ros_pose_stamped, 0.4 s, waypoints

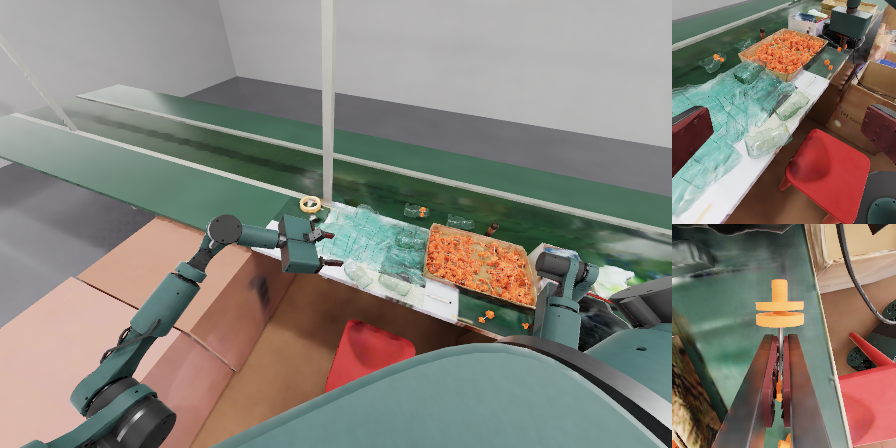R 164 -713 45, -15 -9 -98, -55 84 0, 2. L 506 -167 273, -11 -88 -47, -99 12 1, 86. Base. Head -21 47. Camera 158 -23 769, 63 -27 -73, -36 -93 3
right_pose: {position: {x: 0.1636, y: -0.7128, z: 0.0454}, orientation: {x: 0.284, y: -0.955, z: 0.023, w: 0.084}}
right_gripper: {position: 0.0020}
left_pose: {position: {x: 0.5056, y: -0.1673, z: 0.2727}, orientation: {x: 0.571, y: -0.639, z: 0.340, w: 0.387}}
left_gripper: {position: 0.0860}
base: {forward: 0.0000, left: 0.0000, turn_left: 0.000}
head: {pan: -0.365, tilt: 0.821}

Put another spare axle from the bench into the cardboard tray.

right_pose: {position: {x: 0.1639, y: -0.7131, z: 0.0667}, orientation: {x: 0.283, y: -0.955, z: 0.023, w: 0.083}}
right_gripper: {position: 0.0000}
left_pose: {position: {x: 0.5054, y: -0.1675, z: 0.2726}, orientation: {x: 0.571, y: -0.639, z: 0.340, w: 0.387}}
base: {forward: -0.0002, left: 0.0001, turn_left: 0.000}
head: {pan: -0.363, tilt: 0.818}
